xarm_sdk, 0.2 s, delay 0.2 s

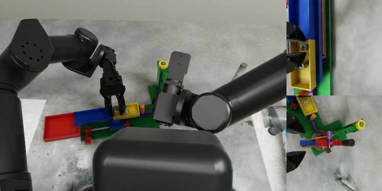R 380 -52 225, 52 -11 -85, -24 -97 -2, 36. L 451 142 67, -24 -6 -97, 22 -98 0, 22. Camera -20 18 833, 59 2 -81, 4 -100 0
right.set_servo_cartesian([380.2, -52.3, 224.7, -178.7, -32.0, -14.5])
right.set_gripper_position(288)
left.set_servo_cartesian([450.8, 142.4, 67.3, 179.8, 14.3, 12.4])
left.set_gripper_position(178)

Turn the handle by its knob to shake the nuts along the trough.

right.set_servo_cartesian([380.3, -52.4, 224.9, -178.7, -31.9, -14.4])
right.set_gripper_position(295)
left.set_servo_cartesian([451.7, 141.5, 69.8, 179.8, 14.4, 12.2])
left.set_gripper_position(211)
